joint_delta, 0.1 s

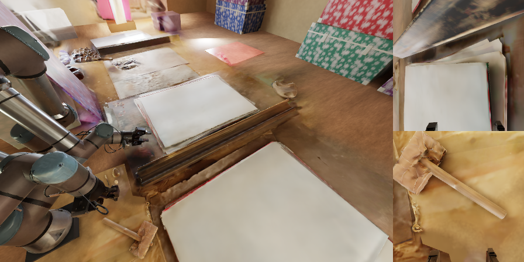R joints 51 -123 147 -114 -90 -111, 259 -260 206, 0 0 -100, -96 29 0, 50. L joints 38 -65 129 -22 48 59, 511 79 102, 87 0 -49, -49 0 -87, 59. Camera 492 -586 845, 33 56 -76, 87 -50 1

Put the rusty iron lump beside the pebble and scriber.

R500500500500500500499 L496482507514498497501
